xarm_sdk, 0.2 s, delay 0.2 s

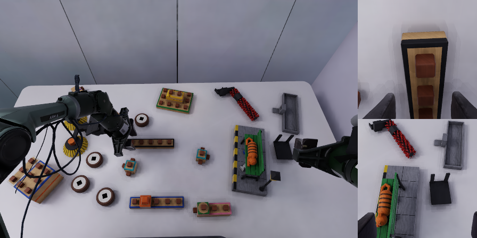R 208 -328 285, 70 -6 -72, -10 -100 -1, 77. L 361 118 34, 1 -27 -96, 100 -1 2, 47. Camera 2 -33 704, 55 -1 -83, -2 -100 0
right.set_servo_cartesian([208.4, -328.3, 285.2, -179.0, -44.3, -6.3])
right.set_gripper_position(655)
left.set_servo_cartesian([361.4, 118.5, 34.2, 179.0, 15.9, 89.2])
left.set_gripper_position(397)

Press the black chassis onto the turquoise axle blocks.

right.set_servo_cartesian([208.4, -328.3, 285.2, -179.1, -44.4, -6.3])
right.set_gripper_position(663)
left.set_servo_cartesian([358.2, 117.0, 17.9, 179.2, 15.7, 88.6])
left.set_gripper_position(389)
